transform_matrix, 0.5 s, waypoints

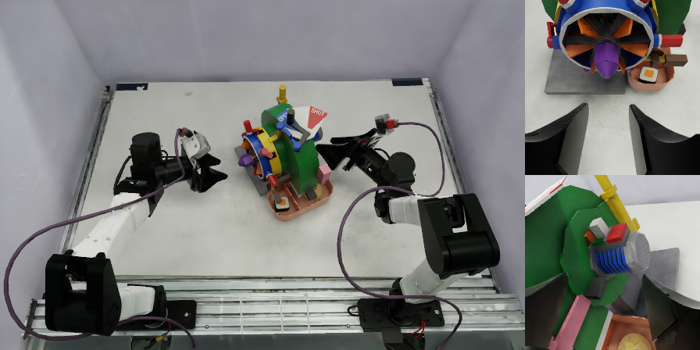R 384 -141 195, 73 67 12, 62 -59 -52, 79. L 320 140 189, 42 -87 -27, -90 -44 0, 43. Camera -165 18 971, 51 2 -86, -1 -100 -2
right matrix: 0.275 0.623 0.733 0.384 -0.456 -0.586 0.670 -0.141 0.846 -0.519 0.123 0.195; gripper: 0.079
left matrix: 0.115 -0.899 0.422 0.320 -0.240 -0.437 -0.867 0.140 0.964 -0.002 -0.266 0.189; gripper: 0.043

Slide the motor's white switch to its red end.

right matrix: 0.165 0.580 0.797 0.419 -0.486 -0.656 0.578 -0.136 0.858 -0.483 0.174 0.200; gripper: 0.080
left matrix: 0.116 -0.900 0.420 0.319 -0.239 -0.436 -0.867 0.140 0.964 0.000 -0.266 0.189
